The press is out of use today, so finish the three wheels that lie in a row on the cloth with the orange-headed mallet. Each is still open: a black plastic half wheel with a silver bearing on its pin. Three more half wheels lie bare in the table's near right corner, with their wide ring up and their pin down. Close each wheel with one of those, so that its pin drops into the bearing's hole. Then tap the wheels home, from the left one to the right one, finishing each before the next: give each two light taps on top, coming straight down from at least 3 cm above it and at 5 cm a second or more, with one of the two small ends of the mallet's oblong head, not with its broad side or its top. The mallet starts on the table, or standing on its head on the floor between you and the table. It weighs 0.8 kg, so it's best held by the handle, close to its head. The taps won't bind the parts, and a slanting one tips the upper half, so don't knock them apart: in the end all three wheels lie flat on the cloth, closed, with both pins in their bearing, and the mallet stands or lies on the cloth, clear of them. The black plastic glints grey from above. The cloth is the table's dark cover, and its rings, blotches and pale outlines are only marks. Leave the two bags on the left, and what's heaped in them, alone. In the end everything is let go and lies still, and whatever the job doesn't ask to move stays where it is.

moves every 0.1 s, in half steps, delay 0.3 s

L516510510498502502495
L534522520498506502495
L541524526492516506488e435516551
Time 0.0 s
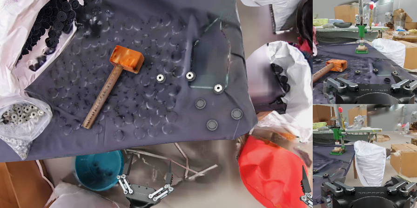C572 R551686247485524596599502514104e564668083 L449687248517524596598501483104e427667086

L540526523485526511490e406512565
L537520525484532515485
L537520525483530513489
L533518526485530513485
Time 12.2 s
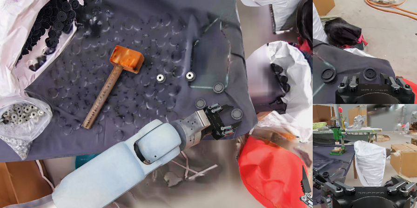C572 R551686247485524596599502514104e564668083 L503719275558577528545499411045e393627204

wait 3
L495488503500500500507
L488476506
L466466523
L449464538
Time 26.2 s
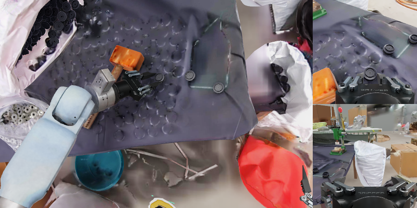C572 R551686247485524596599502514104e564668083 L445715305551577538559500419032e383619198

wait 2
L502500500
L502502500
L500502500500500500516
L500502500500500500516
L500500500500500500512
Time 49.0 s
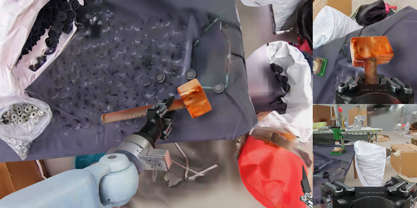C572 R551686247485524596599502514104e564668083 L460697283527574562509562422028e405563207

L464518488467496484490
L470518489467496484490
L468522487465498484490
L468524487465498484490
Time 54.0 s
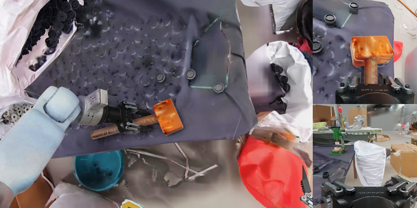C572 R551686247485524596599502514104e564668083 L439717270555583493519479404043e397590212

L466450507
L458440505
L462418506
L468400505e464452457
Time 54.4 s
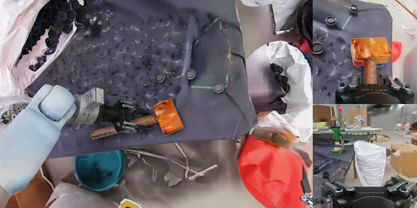C572 R551686247485524596599502514104e564668083 L437713270555583492519479404043e396588210

L482434506e472472469
L498476508
hold
hold
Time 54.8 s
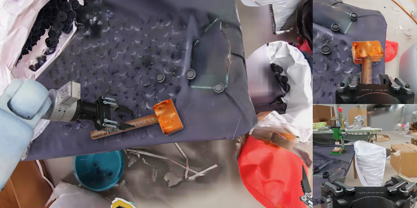C572 R551686247485524596599502514104e564668083 L430698271555583492519479404043e391580205

hold
hold
hold
hold
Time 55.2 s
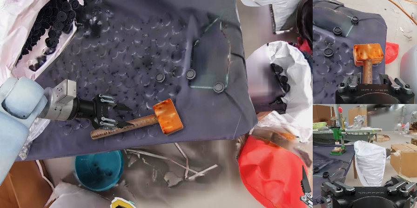C572 R551686247485524596599502514104e564668083 L430696271555583493519479404043e390580204

hold
hold
hold
hold
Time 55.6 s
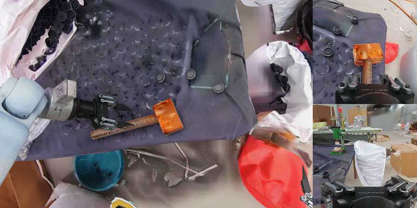C572 R551686247485524596599502514104e564668083 L430696271555583493519479404043e390580204

hold
hold
hold
hold
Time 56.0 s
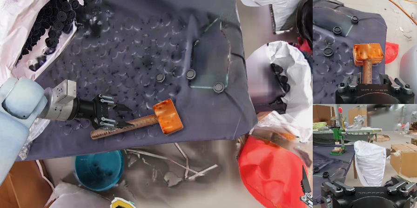C572 R551686247485524596599502514104e564668083 L430696271555583493519479404043e390580204

done
